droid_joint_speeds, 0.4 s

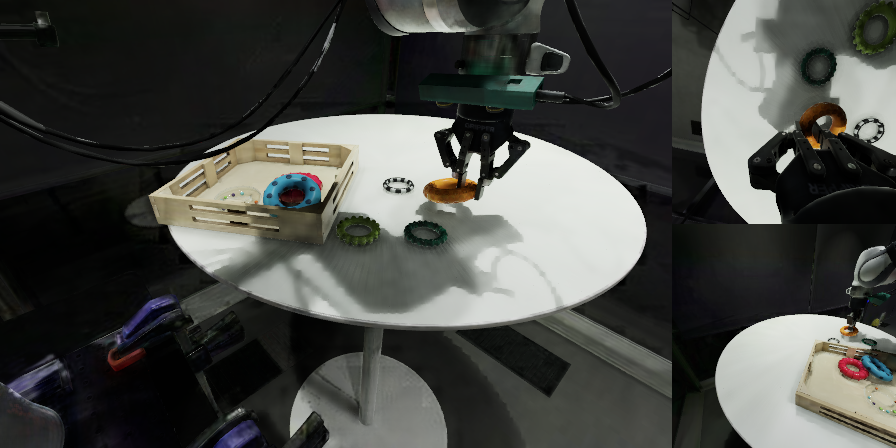R joints -1 29 -7 -101 0 129 -15, 650 -87 47, -4 -3 -100, -17 99 -3, 26. Camera 167 -317 291, 55 64 -53, 75 -66 -2

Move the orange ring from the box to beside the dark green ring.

[-0.01, 0.04, 0.01, -0.01, 0.02, 0.06, -0.02, 1.00]
